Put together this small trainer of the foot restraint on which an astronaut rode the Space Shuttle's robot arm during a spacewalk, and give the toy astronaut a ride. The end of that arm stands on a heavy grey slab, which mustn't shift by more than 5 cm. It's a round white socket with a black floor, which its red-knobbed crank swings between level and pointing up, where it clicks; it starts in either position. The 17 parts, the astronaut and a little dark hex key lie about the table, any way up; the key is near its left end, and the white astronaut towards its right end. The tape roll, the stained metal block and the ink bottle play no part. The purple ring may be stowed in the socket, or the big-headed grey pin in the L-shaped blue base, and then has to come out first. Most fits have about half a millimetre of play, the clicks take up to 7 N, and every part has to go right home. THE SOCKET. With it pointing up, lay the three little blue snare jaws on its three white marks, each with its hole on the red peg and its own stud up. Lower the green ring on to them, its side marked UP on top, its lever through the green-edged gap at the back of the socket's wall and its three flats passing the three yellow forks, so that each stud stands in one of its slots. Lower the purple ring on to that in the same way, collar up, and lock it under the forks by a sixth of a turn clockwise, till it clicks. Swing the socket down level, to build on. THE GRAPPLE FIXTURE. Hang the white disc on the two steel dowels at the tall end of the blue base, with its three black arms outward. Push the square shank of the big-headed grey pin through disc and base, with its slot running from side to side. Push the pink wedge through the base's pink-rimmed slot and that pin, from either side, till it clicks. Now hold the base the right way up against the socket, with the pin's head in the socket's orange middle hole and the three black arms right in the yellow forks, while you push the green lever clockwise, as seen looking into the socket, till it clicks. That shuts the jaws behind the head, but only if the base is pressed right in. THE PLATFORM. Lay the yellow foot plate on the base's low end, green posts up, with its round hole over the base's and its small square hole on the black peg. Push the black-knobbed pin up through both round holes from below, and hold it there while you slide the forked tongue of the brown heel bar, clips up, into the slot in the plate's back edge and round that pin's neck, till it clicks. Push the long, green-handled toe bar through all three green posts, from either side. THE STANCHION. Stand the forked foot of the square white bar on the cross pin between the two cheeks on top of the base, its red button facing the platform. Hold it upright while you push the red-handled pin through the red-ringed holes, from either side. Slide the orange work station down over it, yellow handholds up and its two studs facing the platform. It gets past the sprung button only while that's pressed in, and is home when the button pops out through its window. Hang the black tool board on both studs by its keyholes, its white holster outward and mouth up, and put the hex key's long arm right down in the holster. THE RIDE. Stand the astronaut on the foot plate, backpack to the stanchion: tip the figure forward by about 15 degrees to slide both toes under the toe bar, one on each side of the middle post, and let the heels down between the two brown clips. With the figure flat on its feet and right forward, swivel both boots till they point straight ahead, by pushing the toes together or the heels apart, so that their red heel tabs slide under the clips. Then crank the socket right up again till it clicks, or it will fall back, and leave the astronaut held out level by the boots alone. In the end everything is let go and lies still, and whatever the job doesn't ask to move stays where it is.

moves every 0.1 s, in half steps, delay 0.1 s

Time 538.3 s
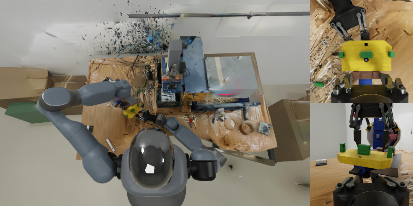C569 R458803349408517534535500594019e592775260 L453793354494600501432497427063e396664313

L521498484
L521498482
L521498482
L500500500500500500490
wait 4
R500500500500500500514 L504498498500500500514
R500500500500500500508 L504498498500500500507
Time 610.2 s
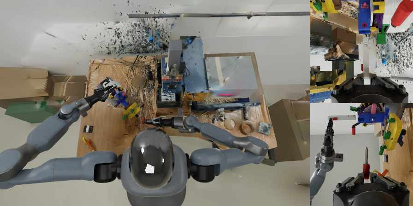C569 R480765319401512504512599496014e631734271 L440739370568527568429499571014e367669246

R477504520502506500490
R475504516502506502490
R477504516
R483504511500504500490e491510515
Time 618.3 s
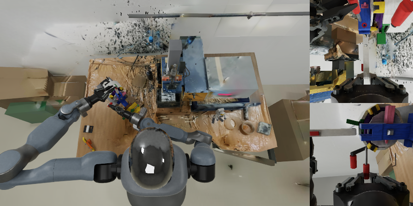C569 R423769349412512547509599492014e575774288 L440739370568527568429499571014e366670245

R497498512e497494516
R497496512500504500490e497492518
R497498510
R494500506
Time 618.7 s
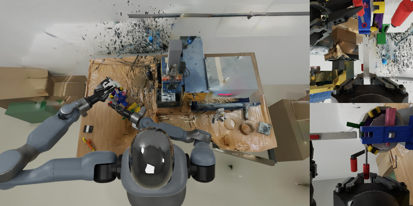C569 R423769351413512548509599491014e574774290 L440739370568527568429499571014e366670245

R495500510500502500490
R495498510
R497496510498502502490
R499498512
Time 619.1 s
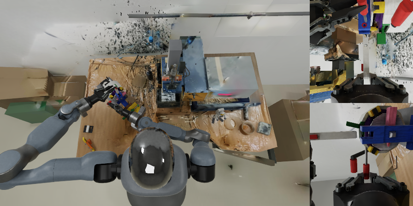C569 R422769353414512549509599491014e573773291 L440739370568527568429499571014e366670245

R499498508e501490518
R498498504e503490518
hold
hold
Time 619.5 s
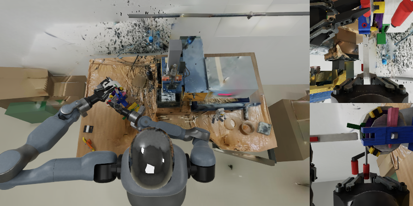C569 R421769353414512549508599490014e573773293 L440739370568527568429499571014e366670245

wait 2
L500502500
L502506500
L502510500498500500490
L500508500
hold
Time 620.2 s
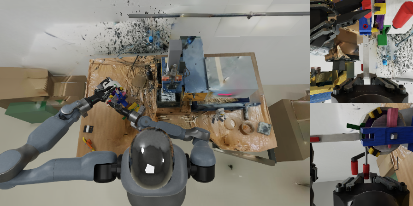C569 R421769354414512549508599490014e573772293 L441740370568527568429500571014e366671246

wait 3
L500504500
L500506500
L500508500
L500508500
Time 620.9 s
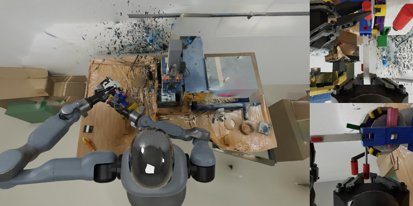C569 R421769354414512549508599490015e573772293 L441741370568527568429500571014e366672246

L500508500
L498508500
L498510500
L500512500
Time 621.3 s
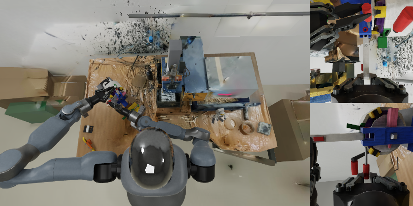C569 R421769354414512549508599490015e573772293 L441743370568527568429500571014e365673246

L500512500
L500508500
L498508500
L498510500
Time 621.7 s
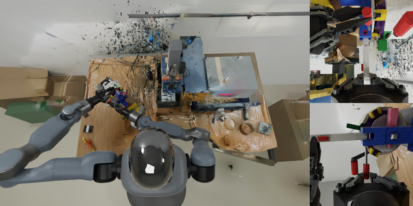C569 R421769354414512549508599490015e573772293 L441744370568527568429500571014e365674247

L500512500
L500508500
L500506498
L500506498
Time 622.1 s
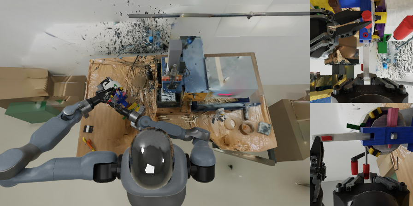C569 R421769354414512549508599490015e573772293 L441746370568527568429500571014e365675247

L500510500
L500510500
L498508500
L498508500
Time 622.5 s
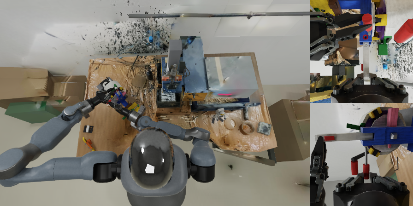C569 R421769354414512549508599490015e573772293 L441747370568527568429500571014e364676247

L500510500
L500510500
L500508500
L500508498
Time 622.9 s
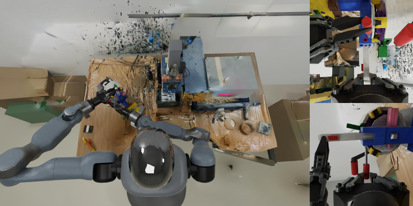C569 R421769354414512549508599490015e573772293 L441749370568527568429500571014e364677248

L500510498
L500512500
L500512500
L498508500
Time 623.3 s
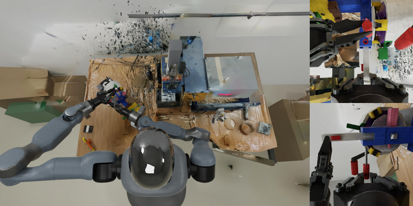C569 R421769354414512549508599490015e573772293 L441750370568527568429500571014e364679248

L498508500
L498508500
L498508500
L498506500
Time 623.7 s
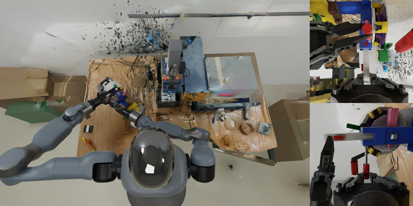C569 R421769354414512549508599490015e573772293 L441751370568527568430500571014e364680248

L498508500
L498510500
L498512498
L496514498
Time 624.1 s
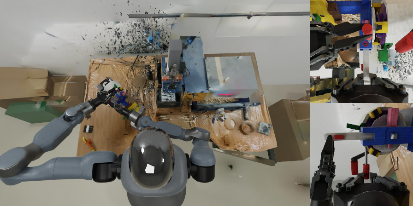C569 R421769354414512549508599490015e573772293 L441751370568526568430499571014e363680248

L496514498
L500500500500500500490
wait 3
R502500500500508500490
R506498502498512502490
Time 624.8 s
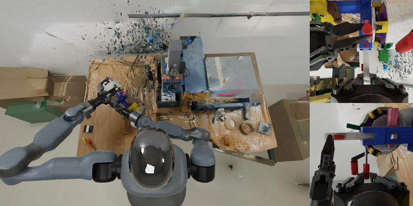C569 R422769355416512552509599491015e572773292 L441751370569526568430499571014e363681249

R499494490496512504490
R502494496498512504490
R497496492498506504490
R498498494
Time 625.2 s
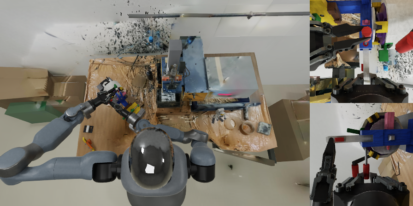C569 R423769355420511558505599489015e570775290 L441751370569526568430499571014e363681248

R496498496
R498498496e500496506
R498498496e502496506
hold
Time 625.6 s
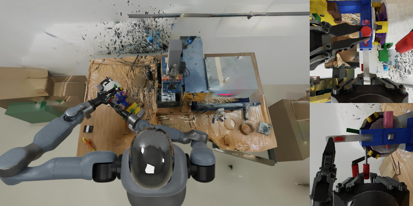C569 R423768354420511558505599488015e570775290 L441751370568526568430499571014e363681248

hold
hold
R500498498500498500490
R500496498500496500490
hold
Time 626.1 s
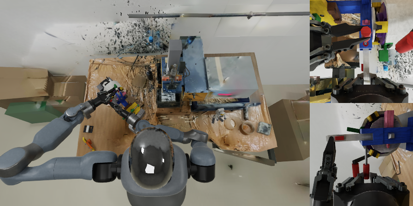C569 R422768354419511558505599488015e570775290 L441751370568526568430499571014e363681248

hold
hold
hold
R504502504
R507502508
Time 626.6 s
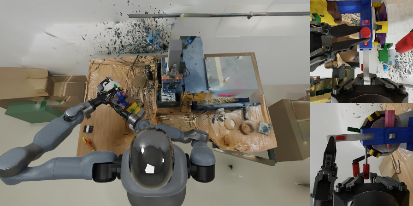C569 R423768354418511557505599488015e571774291 L441751370568526568430499571014e363681248

R507502508
R507500508
R506502506
R507500508
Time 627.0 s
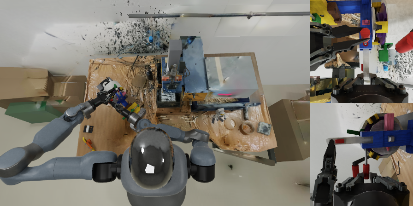C569 R424768355419511557505599488015e572774291 L441751370568526568430499571014e363681248

R504500506e509492513
R507500508e509490513
R506502506
R504502504
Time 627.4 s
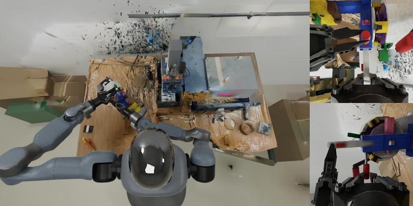C569 R425768356419511557505599489015e574773293 L441751370568526568430499571014e363681248

R504500504
R507500508
R509502509
R509502507
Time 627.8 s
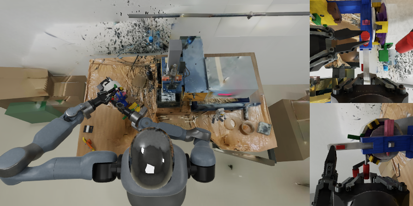C569 R426768357418511557505599488015e574772293 L441751370568526568430499571014e363681248

R507500508e511490511
R509500507e511490513
R509502509
R506502506
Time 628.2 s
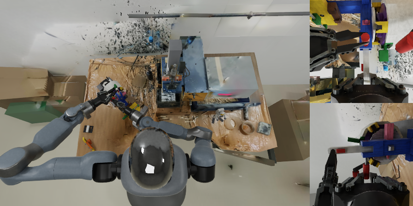C569 R427768358418511557505599488015e576771294 L441751370568526568430499571014e363681248

R509502507
R509502509
R511502513
R500500500500500500490
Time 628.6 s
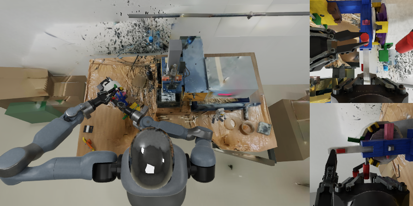C569 R427768358418511556505599488015e576771294 L441751370568526568430499571014e363681248

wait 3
R502500504
R505500508
R507500508
R509500509
R511500513
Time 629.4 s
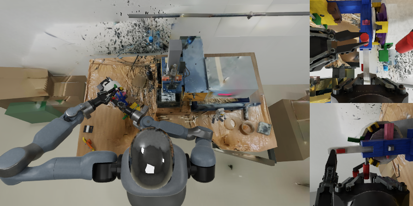C569 R427768358417511555505599488014e577771295 L441751370568526568430499571014e363681248

R515500517
R515500519
R516502521
R516502525
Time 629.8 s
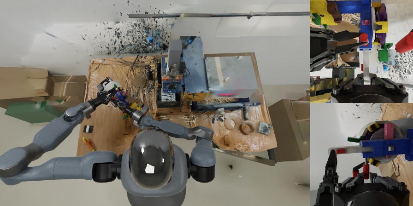C569 R428768358417511554505599488014e577770295 L441751370568526568430499571014e363681248

R516504529
R518504531502506498490e509490511
R520504531502508498490e509490511
R523504532502510498490
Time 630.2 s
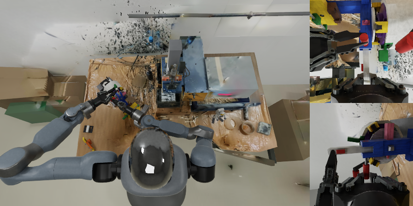C569 R427768358416511553505599488014e578770296 L441751370568526568430499571014e363681248

R525504532502510498490
R525504534502510498490
R500500500500500500490
hold
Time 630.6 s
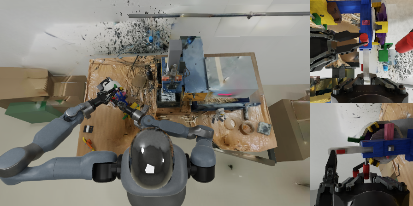C569 R428768358416511554505599488014e578769296 L441751370568526568430499571014e363681248

hold
R502500504
R502500504
R504500504
R504500504
R504500504
R504502504
R504502504
R502502504
R502502504
R502502506
R502500506e503492512
R502498506e503492512
R502498506
R504498504
R504498504
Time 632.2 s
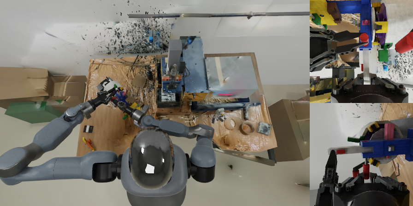C569 R428768358416511553505599488014e578768298 L441751370568526568430499571014e363681248

R506498504
R506500502
R504502502
R504502504
R502502504
R502500504
R502500504
R502500504e503494510
Re503494510
hold
R500500500
hold
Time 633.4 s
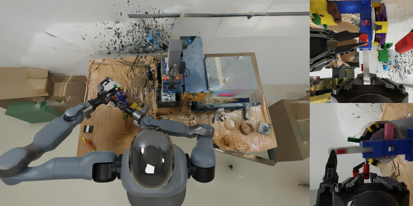C569 R428768358416511554505599488014e579768298 L441751370568526568430499571014e363681248

R498500500
R496500500
hold
hold
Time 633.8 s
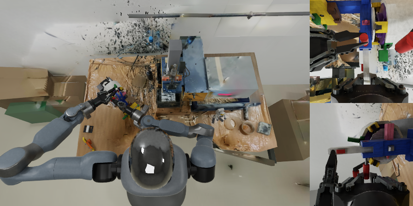C569 R427768358417511554505599488014e578768298 L441751370568526568430499571014e363681248

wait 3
R502500502
R504500502
R506500504
R507500508
R509500511500498500490
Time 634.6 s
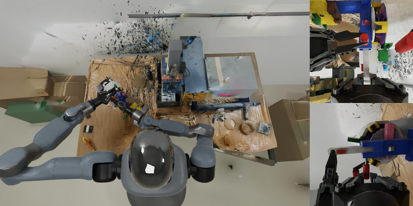C569 R427768358416511554505599488014e579767299 L441751370568526568430499571014e363681248

R511500515
R512500519
R514502521
R516502523
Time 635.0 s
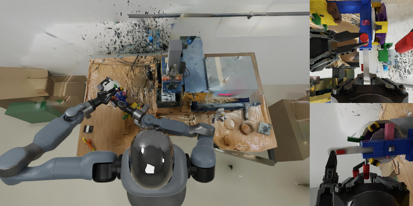C569 R427768358415511551505599488014e579767299 L441751370568526568430499571014e363681248

R516502525
R518502527
R518502529
R520502531502506498490
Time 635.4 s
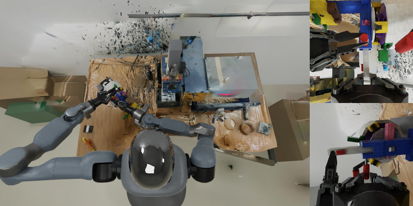C569 R427768358414510550505599488014e580767299 L441751370568526568430499571014e363681248

R520502531502506498490
R521502533502506500490
R521502535500508500490
R523504536500508498490
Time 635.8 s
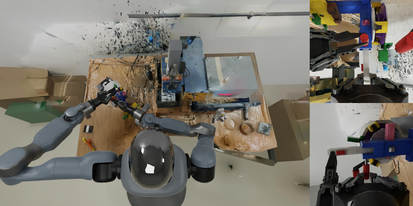C569 R427768358414510550505599488015e580766299 L441751370568526568430499571014e363681248

R500500500500500500490
R500500500
hold
hold
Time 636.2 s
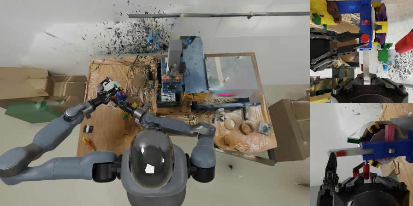C569 R428768359414510550505599488014e580766299 L441751370568526568430499571014e363681248

hold
R498500500
R496500496
R493500492
R493500492
R493500492
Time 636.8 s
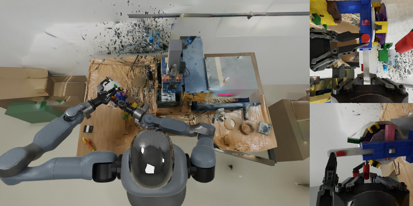C569 R427768359414510551505599488014e580767299 L441751370568526568430499571014e363681248

R495500492
R495500492
R495500492
R495500492
R495500492
R496500494
R498500494
R498500496
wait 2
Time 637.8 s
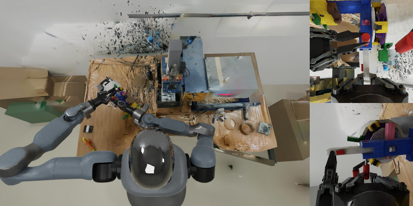C569 R427768358414510550505599488014e579767299 L441751370568526568430499571014e363681248

R504500504
R504500504
R507500508498508498490
R511502511498514498490
R506502506500508500490
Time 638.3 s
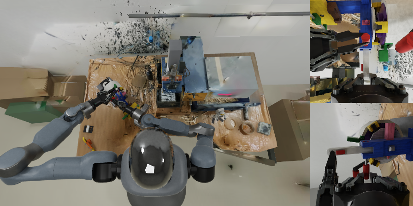C569 R427768358416511554505599487015e579767299 L441751370568526568430499571014e363681248

R504502504
R502502504
R502502504
R504502504
R504502504
R502502504
R502502504
R504502506
R507502510
R509502511
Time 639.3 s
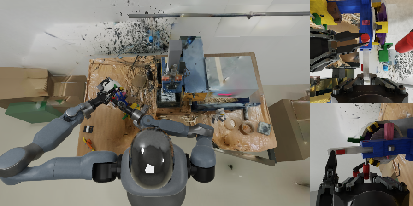C569 R427768358417511554504599487014e578768298 L441751370568526568430499571014e363681248

R511502513
R513502515
R515502519
R518502521
